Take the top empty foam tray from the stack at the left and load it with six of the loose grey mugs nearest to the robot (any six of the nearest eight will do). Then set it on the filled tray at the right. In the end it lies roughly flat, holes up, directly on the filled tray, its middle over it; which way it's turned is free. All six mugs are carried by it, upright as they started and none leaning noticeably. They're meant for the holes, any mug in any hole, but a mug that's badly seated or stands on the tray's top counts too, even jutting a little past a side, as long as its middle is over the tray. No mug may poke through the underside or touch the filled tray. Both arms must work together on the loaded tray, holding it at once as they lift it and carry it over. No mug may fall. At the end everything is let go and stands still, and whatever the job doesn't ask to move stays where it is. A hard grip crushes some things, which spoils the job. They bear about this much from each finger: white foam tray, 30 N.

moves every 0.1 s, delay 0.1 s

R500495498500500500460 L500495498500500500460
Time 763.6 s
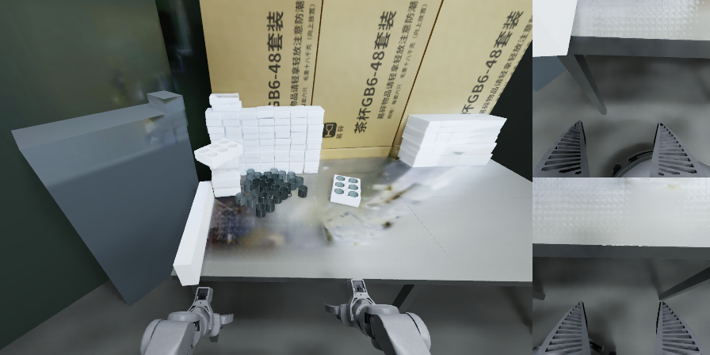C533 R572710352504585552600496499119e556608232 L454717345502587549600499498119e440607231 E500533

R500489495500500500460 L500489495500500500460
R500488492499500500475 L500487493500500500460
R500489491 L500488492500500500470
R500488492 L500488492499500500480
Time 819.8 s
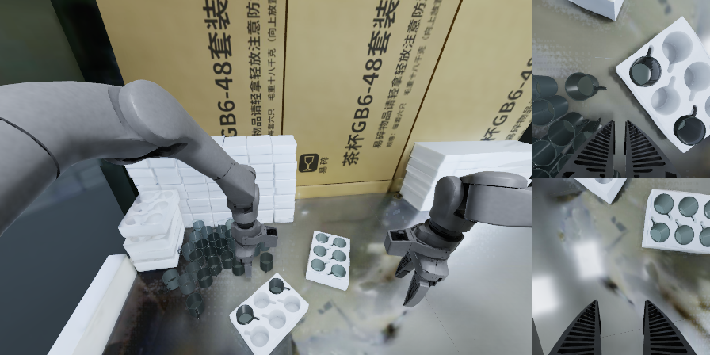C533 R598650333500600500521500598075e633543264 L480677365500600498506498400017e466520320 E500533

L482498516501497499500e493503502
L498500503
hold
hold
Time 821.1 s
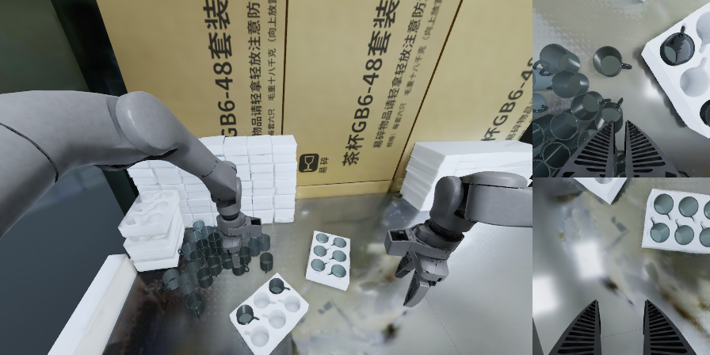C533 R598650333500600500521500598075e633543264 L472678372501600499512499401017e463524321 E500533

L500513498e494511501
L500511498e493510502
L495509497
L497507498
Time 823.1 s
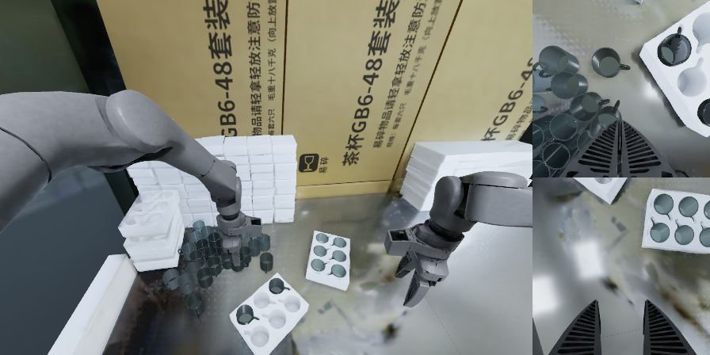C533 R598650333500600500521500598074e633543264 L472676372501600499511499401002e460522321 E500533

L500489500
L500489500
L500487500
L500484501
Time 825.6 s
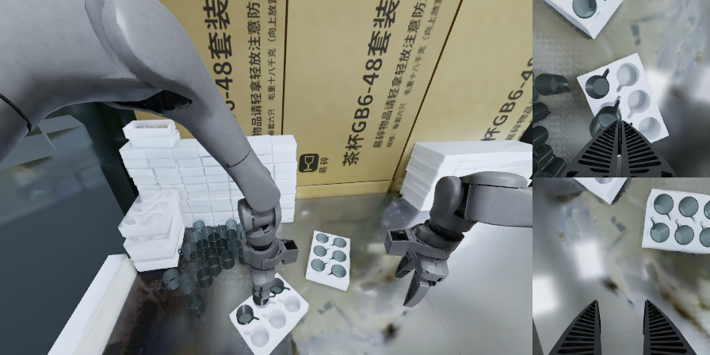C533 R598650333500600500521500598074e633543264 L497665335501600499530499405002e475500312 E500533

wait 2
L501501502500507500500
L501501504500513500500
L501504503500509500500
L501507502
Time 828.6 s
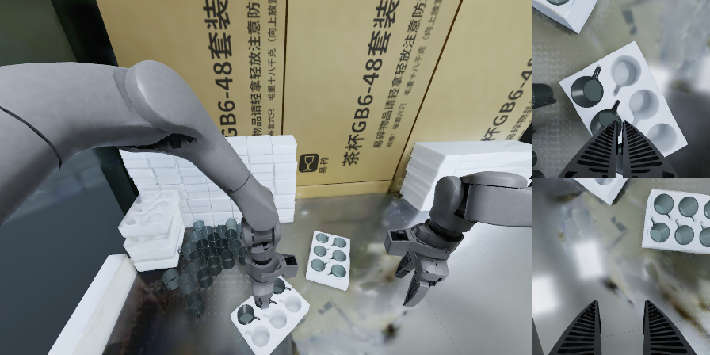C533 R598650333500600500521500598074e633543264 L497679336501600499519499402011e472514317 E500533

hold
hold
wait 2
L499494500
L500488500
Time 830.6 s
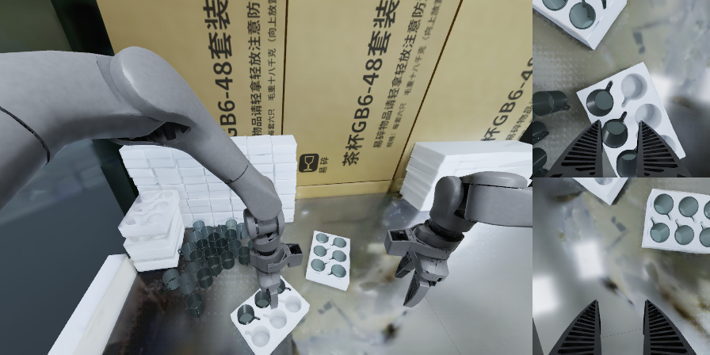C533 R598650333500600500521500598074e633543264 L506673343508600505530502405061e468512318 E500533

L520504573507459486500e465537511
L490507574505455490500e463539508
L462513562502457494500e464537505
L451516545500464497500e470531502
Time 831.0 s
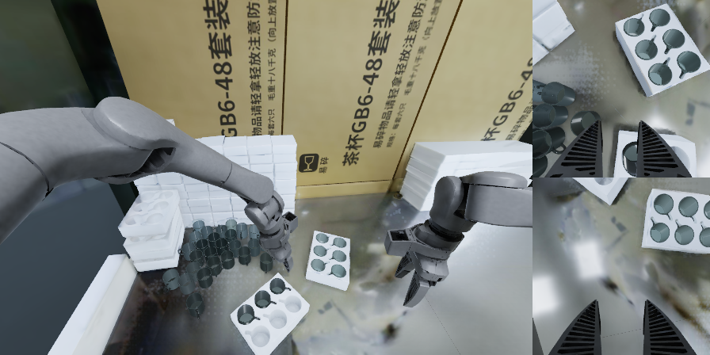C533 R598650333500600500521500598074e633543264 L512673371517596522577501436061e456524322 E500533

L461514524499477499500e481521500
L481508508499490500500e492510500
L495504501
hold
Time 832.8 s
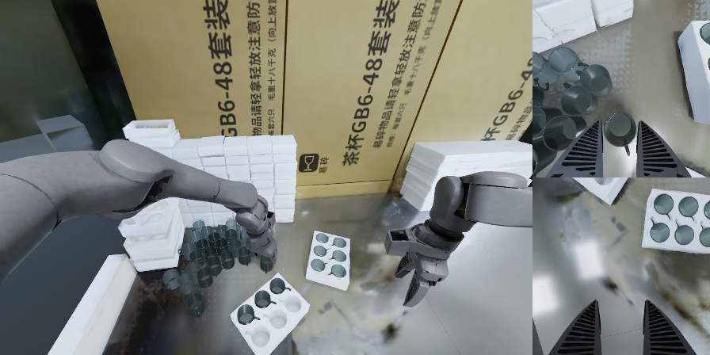C533 R598650333500600500521500598074e633543264 L501684382512596526592499460058e453537321 E500533

L500502499500501500492
L499502499500501500492
L500501500500501500492
L500496499500500500495
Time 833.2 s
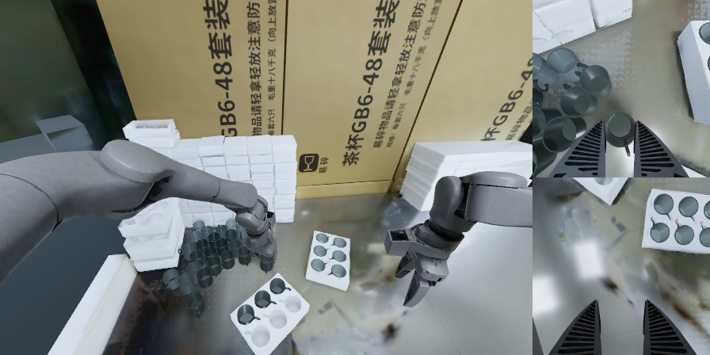C533 R598650333500600500521500598074e633543264 L501685382513596526591499460049e452537321 E500533

L500492499500500500495
L500487501500500500506
L500485502
L500484501
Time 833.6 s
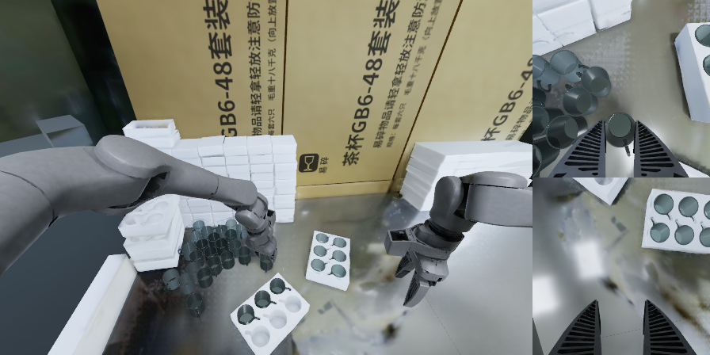C533 R598650333500600500521500598074e633543264 L501682381512596526591499459049e451535322 E500533

L500484501
L500483502
L499483502
L500489501
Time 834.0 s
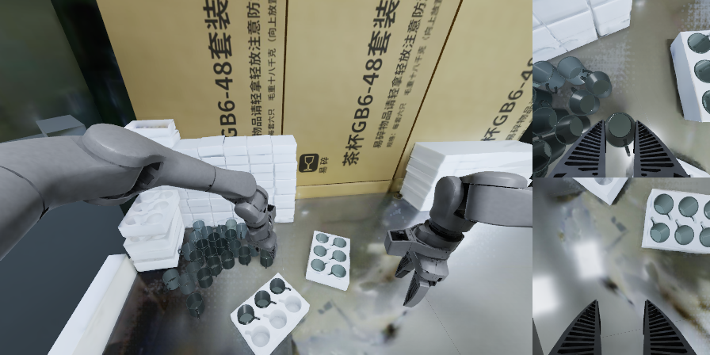C533 R598650333500600500521500598074e633543264 L501676381512596526591499459049e449531322 E500533

L500490501
L500487500
L500484501
L500489501
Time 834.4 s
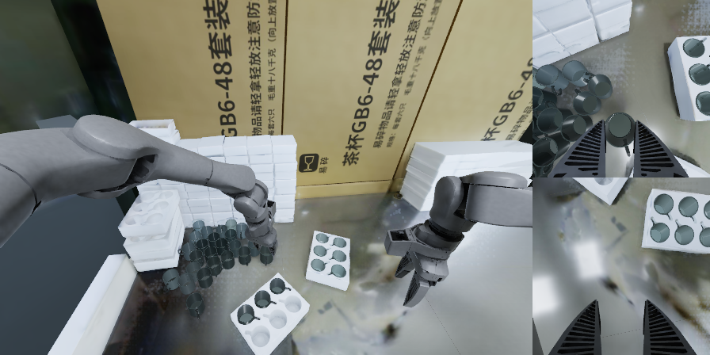C533 R598650333500600500521500598074e633543264 L501671381512596526591499459049e447528322 E500533

L500495501
hold
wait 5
L501500501500501500500e501500500
L505498504502504500500e502498500
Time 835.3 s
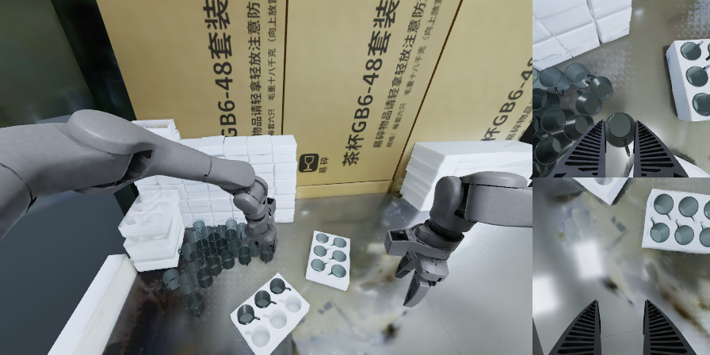C533 R598650333500600500521500598074e633543264 L501669381512596525591499459049e447526322 E500533

L511496509505508499500e503496500
L518493511508513499500e505493500
L525490511509517499500e507491500
L532488508509521498500e508489500
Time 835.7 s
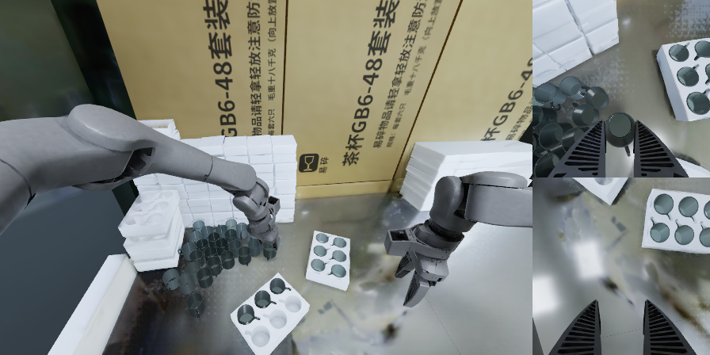C533 R598650333500600500521500598074e633543264 L505667385517594531585502447049e448524322 E500533

L535487502510525498500e508488499
L538486494509528499500e509486499
L540487483508531499500e510486499
L538490472506534500500e510485498
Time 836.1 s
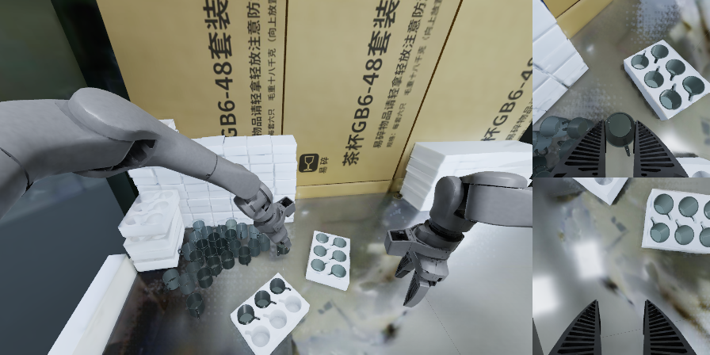C533 R598650333500600500521500598074e633543264 L518663384531589533560509420049e451519322 E500533

L533493459504536501500e510485498
L523497450502536502500e510485497
L512501442500536504500e510485497
L501503438498535506500e510485497
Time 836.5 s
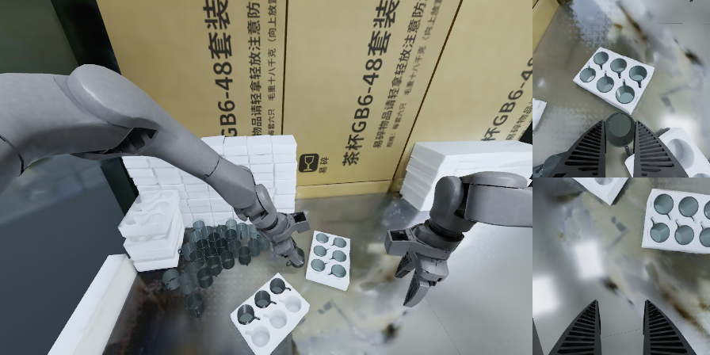C533 R598650333500600500521500598074e633543264 L528662366542589518512514402049e454513321 E500533

L489505437497533507500e509486497
L479506439496531508500e508487497
L472505445495528508500e507489497
L469504453496524508500e506490497
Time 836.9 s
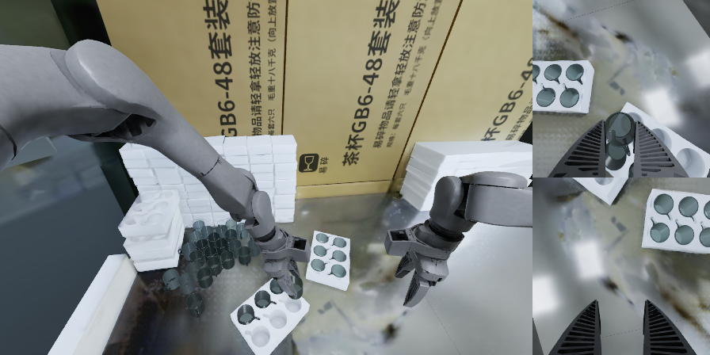C533 R598650333500600500521500598074e633543264 L521665342535594495466508406049e458508319 E500533

L471503463497519507500e505492497
L476502472497514505500e504494498
L485501484498509503500e503497499
L494500493499504502500e502499500
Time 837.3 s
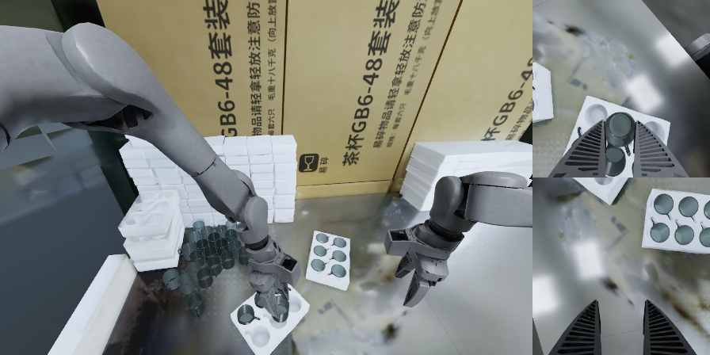C533 R598650333500600500521500598074e633543264 L510666329524596484444500417049e459505318 E500533

L498500497
hold
hold
hold
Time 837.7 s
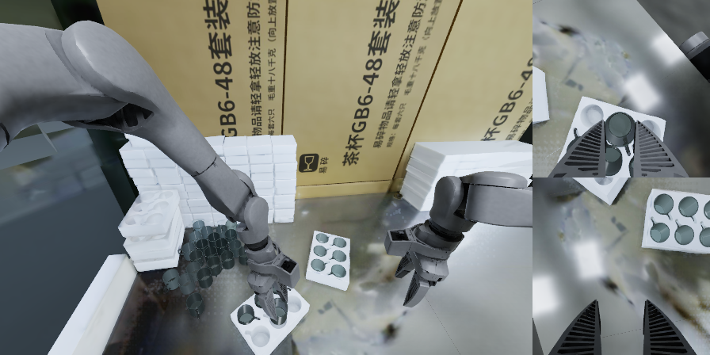C533 R598650333500600500521500598074e633543264 L509666328523596483443499418049e459505318 E500533

L499505500
L500508501500502500500
L500509500
L500508499
L500507499
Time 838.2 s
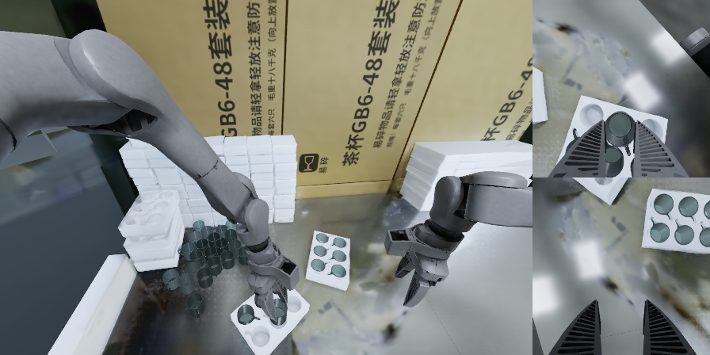C533 R598650333500600500521500598074e633543264 L509668328522596483441499419049e460507319 E500533

L500506499
L500505499
L501505499
L501505499
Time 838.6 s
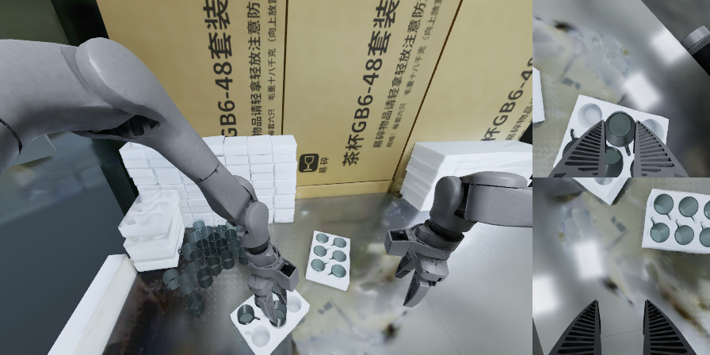C533 R598650333500600500521500598074e633543264 L509670328522596483441499419049e460509319 E500533

L500505500
L500507500
L501508499
L501509499
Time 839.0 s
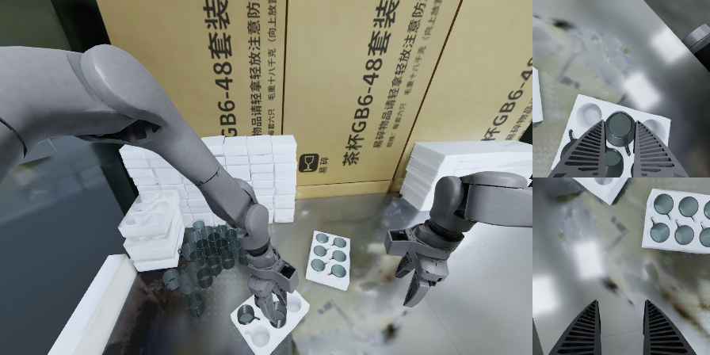C533 R598650333500600500521500598074e633543264 L509672328522596483441499419049e461511319 E500533

L500510500
L500510500
L500510499
L500509499
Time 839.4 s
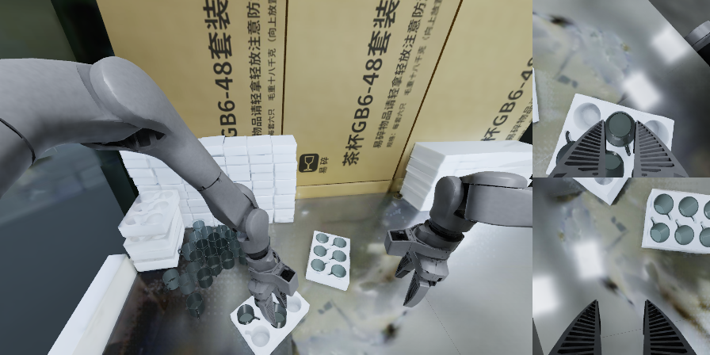C533 R598650333500600500521500598074e633543264 L509675328522596483441499419049e461514320 E500533

L500508499
L500507499
L500507499
L501506500
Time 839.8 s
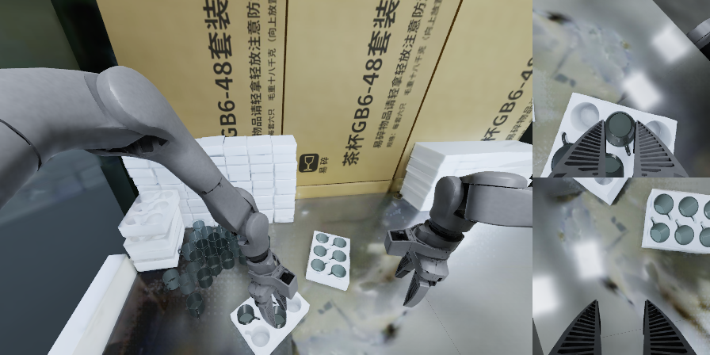C533 R598650333500600500521500598074e633543264 L509678328522596483441499419049e462516320 E500533

L501505500
L500503499500500500514
L500502499500500500514
L500501499500500500509
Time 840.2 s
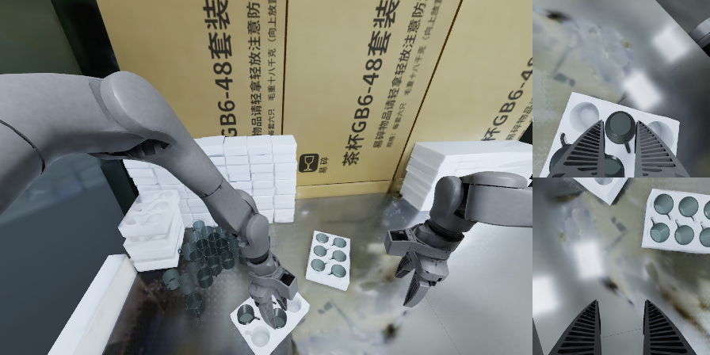C533 R598650333500600500521500598074e633543264 L509679328522596483441499419056e462517320 E500533

hold
hold
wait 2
L499496500
L499491500
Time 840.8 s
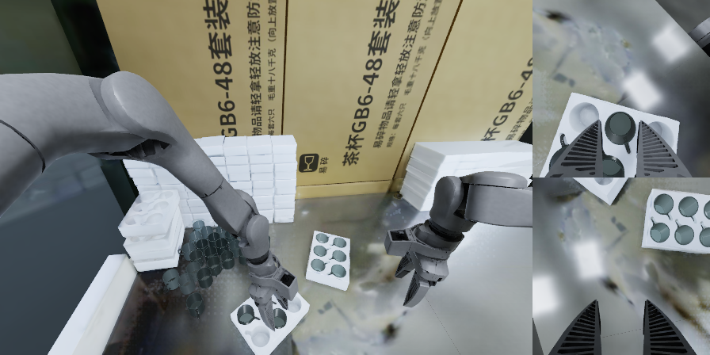C533 R598650333500600500521500598074e633543264 L509679328522596483441499419061e462517320 E500533

L500487501
L500485501
L500490501
L500496502
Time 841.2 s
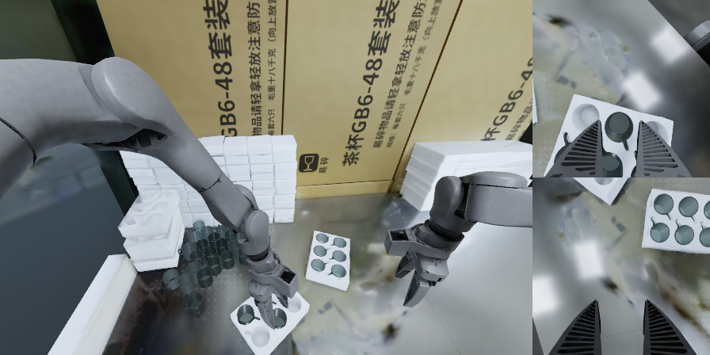C533 R598650333500600500521500598074e633543264 L509675327522596483441499419061e461513320 E500533

hold
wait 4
L491499507e493500501
L466500521502497501500e477498502
L434501535504494503500e457497502
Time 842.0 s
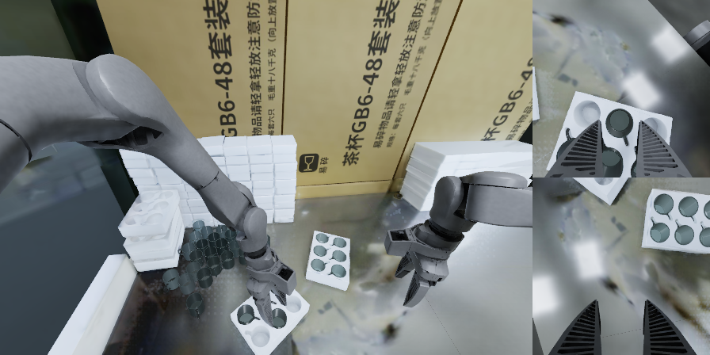C533 R598650333500600500521500598074e633543264 L505674330522596484442499419061e458512320 E500533

L409500538504491504500e440497499
L394501530503490505500e431498493
L393503515502489505500e430500486
L404505501501490504500e436502482
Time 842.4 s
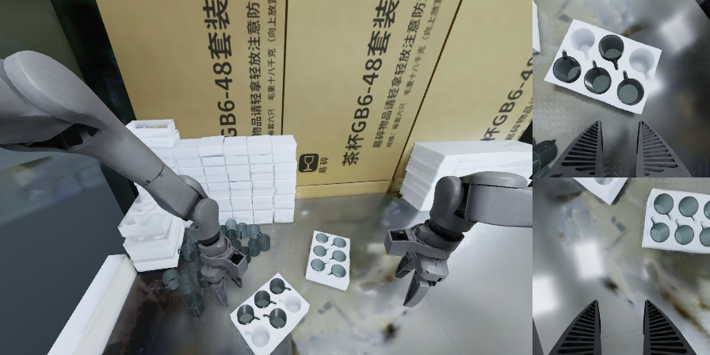C533 R598650333500600500521500598074e633543264 L467675343516598491451500413061e436512319 E500533

L425505491500492502500e449503481
L456504490500495501500e468502486
L485501495e486501494
L497500498
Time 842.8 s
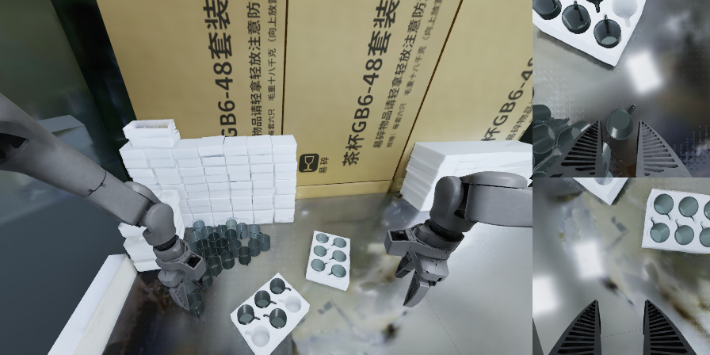C533 R598650333500600500521500598074e633543264 L441677341513599493460499408061e419513313 E500533

hold
hold
hold
L500505501
L500510502
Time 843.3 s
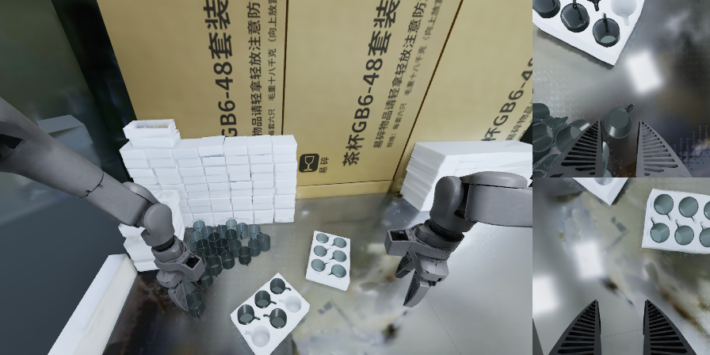C533 R598650333500600500521500598074e633543264 L440677341513599493460499408061e417513313 E500533

L500513501e491516498
L502513499e488517497
L496514495
L497512496
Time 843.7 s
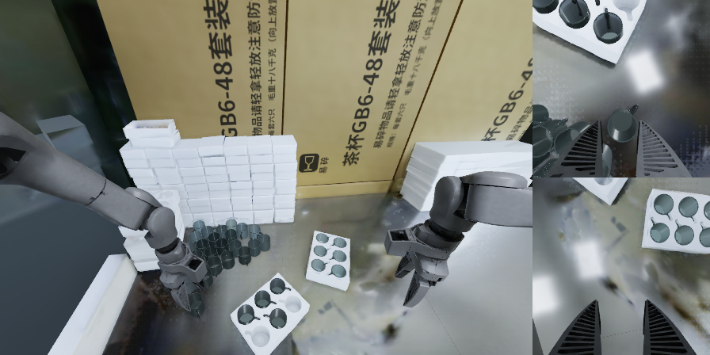C533 R598650333500600500521500598074e633543264 L441681342513599493459499409061e415518312 E500533

L499509499
L501507500e495509498
L501504500500500499495e493507497
L497504497499499499495
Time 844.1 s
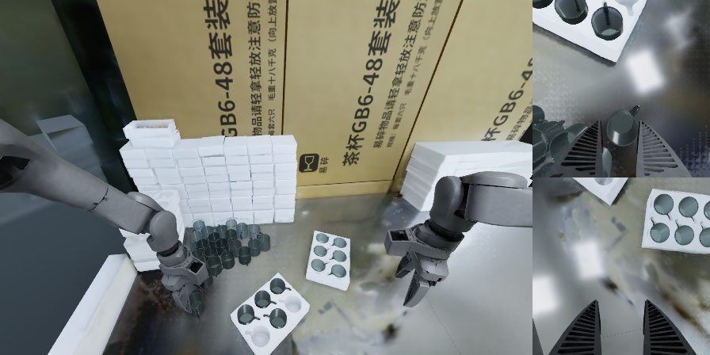C533 R598650333500600500521500598074e633543264 L441684342513599494459499409060e415521312 E500533

L498503498500500500492
L500502498500500500492
L500501499500500500492
L500501499500500500492
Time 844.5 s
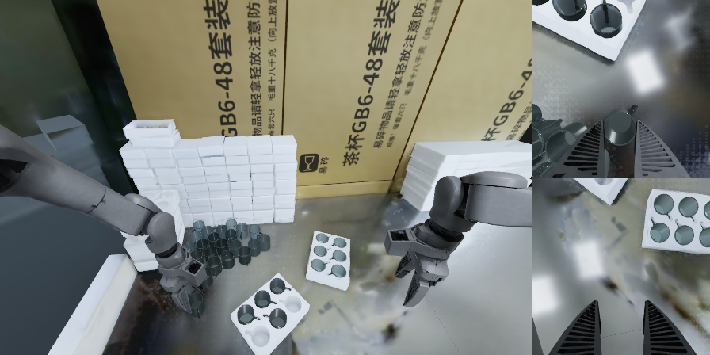C533 R598650333500600500521500598074e633543264 L440684342513599493460499408052e414521312 E500533

L500497499500500500495e493500496
L500492499500500500495e491497494
L499488499500500500506
L500485501
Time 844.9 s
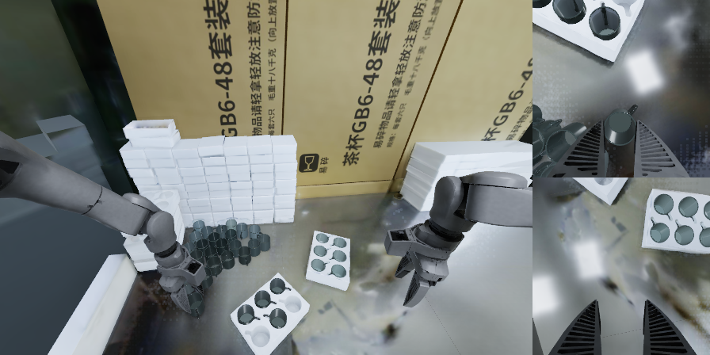C533 R598650333500600500521500598074e633543264 L440683341513599493460499409052e412521310 E500533

L500484502
L500484502
L499484502
L499484502
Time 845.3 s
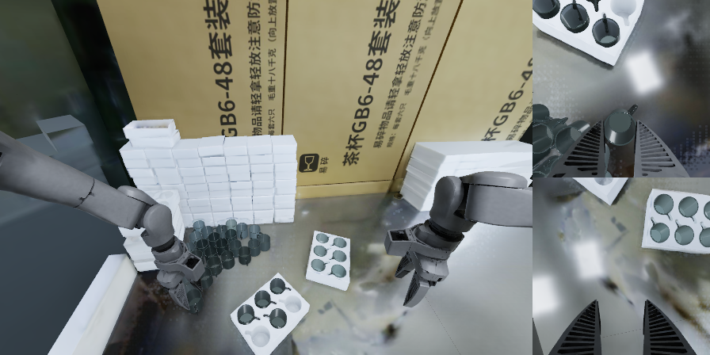C533 R598650333500600500521500598074e633543264 L440677341513599493459499409052e410516308 E500533

L500484503
L500484502e490493491
L500484502e489494491
L500491501
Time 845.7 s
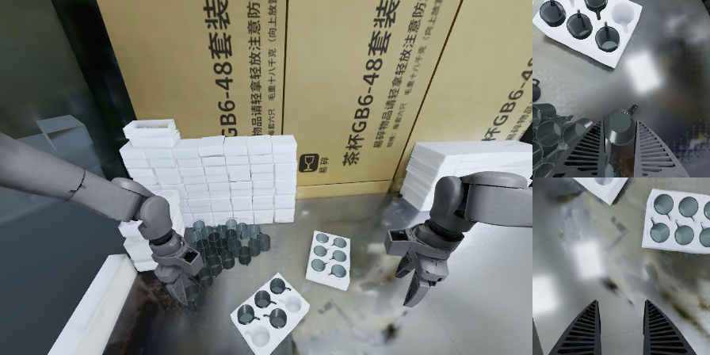C533 R598650333500600500521500598074e633543264 L440671341513599493459499409052e407513306 E500533

L500496502
L500499502
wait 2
L503498504501503500500e503499502
L513496513504511500500e510496507
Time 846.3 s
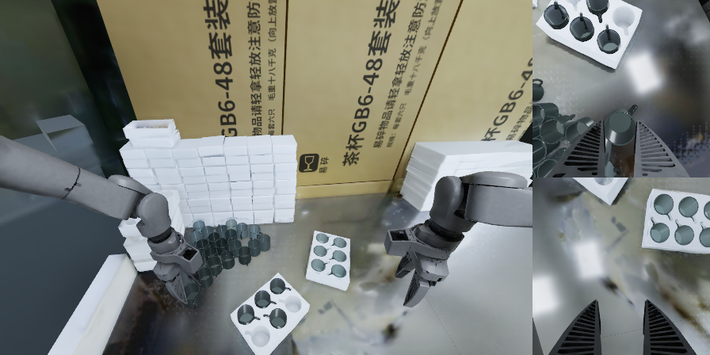C533 R598650333500600500521500598074e633543264 L440669342513599494459500409052e407511305 E500533

L531492523507522500500e522493515
L549489528510532500500e533489520
L564488522511542500500e544487523
L577487510510549500500e553486523
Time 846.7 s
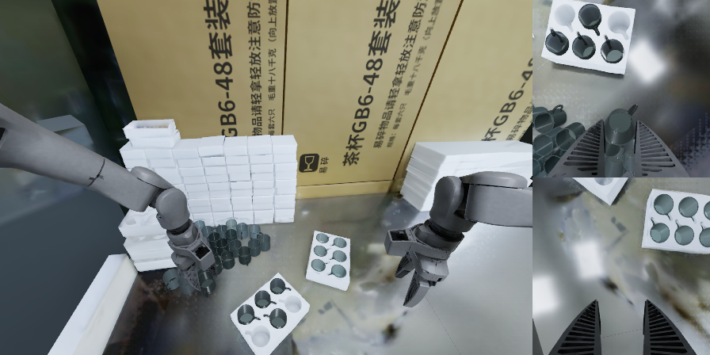C533 R598650333500600500521500598074e633543264 L454666352512599501430509429052e416509310 E500533

L584489492507554500500e561486520
L581494472504558501500e567488516
L570499456502559504500e571490510
L553503445499558506500e571493503
